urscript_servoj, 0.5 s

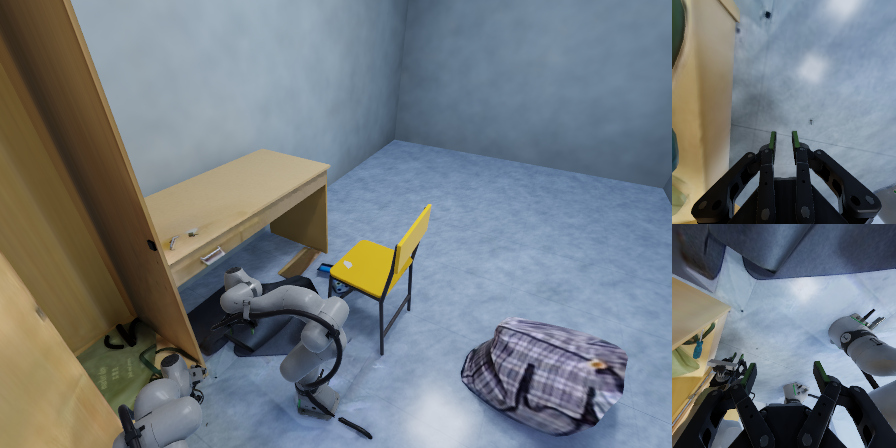R joints -12 -37 5 -145 13 101 56, 325 -294 328, -9 18 -98, -91 -42 1, 90. L joints -14 17 -21 -128 10 143 42, 444 -16 96, 0 -1 -100, -99 -14 0, 30. Camera -469 442 1590, 33 -77 -55, -92 -39 0
servoj([-0.2035, -0.6539, 0.0884, -2.5358, 0.2294, 1.7639, 0.9740]) # right
rq_move(1) # right
servoj([-0.2452, 0.2953, -0.3730, -2.2281, 0.1685, 2.5009, 0.7278]) # left
rq_move(172) # left

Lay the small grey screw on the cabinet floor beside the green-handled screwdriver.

servoj([-0.2779, 0.2301, -0.3789, -2.4101, 0.1556, 2.6181, 0.5756]) # left
